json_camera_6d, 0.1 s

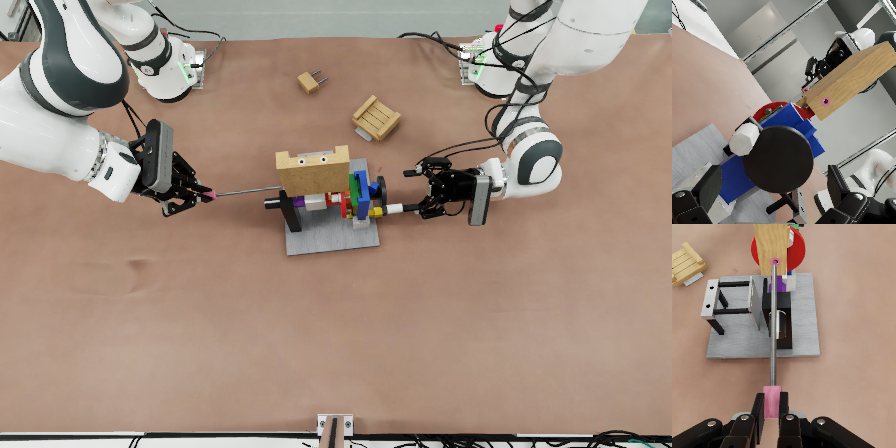R -275 -61 744, 54 20 82, 11 95 -31, 16. L 156 -75 831, -99 11 -2, -8 -82 -56, 89. Camera 932, -2 -34 -94
{"right": {"position": [-0.275, -0.061, 0.744], "rotation": [0.834, -0.252, -0.491, 0.107, 0.946, -0.305], "gripper": 0.016}, "left": {"position": [0.156, -0.075, 0.831], "rotation": [0.077, 0.556, -0.828, -0.080, -0.824, -0.561], "gripper": 0.089}}

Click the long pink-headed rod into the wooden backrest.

{"right": {"position": [-0.273, -0.065, 0.738], "rotation": [0.857, -0.236, -0.458, 0.104, 0.950, -0.295], "gripper": 0.000}, "left": {"position": [0.150, -0.081, 0.838], "rotation": [0.077, 0.578, -0.813, -0.081, -0.809, -0.583], "gripper": 0.089}}
